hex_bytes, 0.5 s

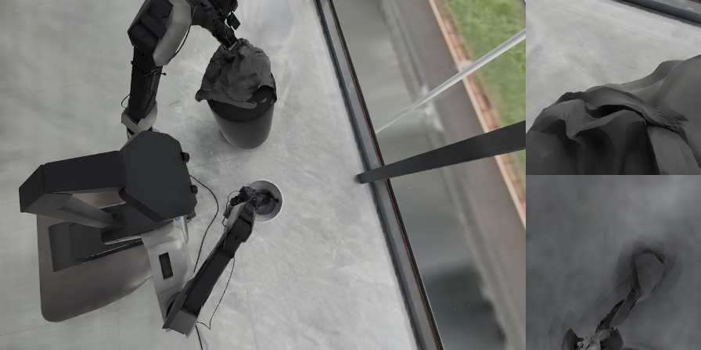R -7 1017 39, 65 75 14, 20 0 -98, 79. L -106 666 642, 36 89 27, 59 1 -81, 0. Camera 1205, 0 99 17, 100 0 0

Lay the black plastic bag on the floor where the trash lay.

80080080080080080027D8297F67FE80C83380DFFF
